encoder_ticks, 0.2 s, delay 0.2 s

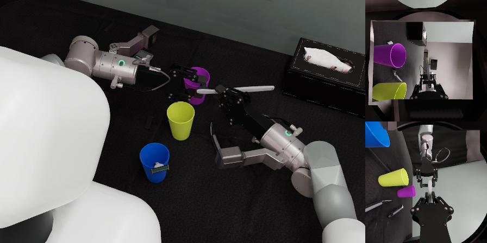R joints 42 38 -61 -64 -44 -44 -28, 524 -42 161, 38 92 10, 10 -15 98, 12. L joints -43 28 47 -65 -133 55 2, 521 5 161, 23 -96 -15, 11 -12 99, 38. Camera -115 -229 938, 55 24 -80, 39 -92 0
2530,2483,1355,1324,1551,1545,1732,12,1555,2363,2585,1309,535,2671,2068,38

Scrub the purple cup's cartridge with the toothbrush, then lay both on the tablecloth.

2532,2484,1348,1319,1553,1556,1771,0,1555,2362,2586,1312,537,2673,2067,0
